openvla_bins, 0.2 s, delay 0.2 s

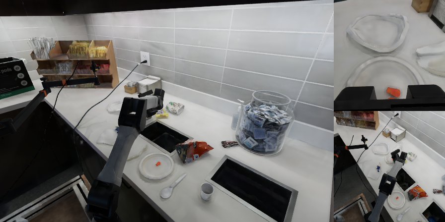R -134 33 1081, -56 14 81, 72 -40 57, 12. Camera 575, -2 -87 -49

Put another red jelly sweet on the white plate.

129 127 125 128 131 128 26
